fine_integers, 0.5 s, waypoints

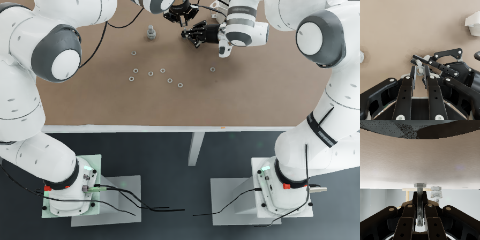R 557 -33 25, 33 85 -42, -93 36 -1, 10. L 551 -26 100, 14 -17 -97, 6 -98 18, 18. Camera -219 6 985, 37 -2 -93, 0 -100 2
55749,-3288,2527,-11809,17168,7481,967,55129,-2638,9999,29546,1059,2020,1802

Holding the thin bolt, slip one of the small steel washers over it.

55546,-3406,1926,-11896,17245,7490,0,55453,-2986,8038,29522,1060,2030,12
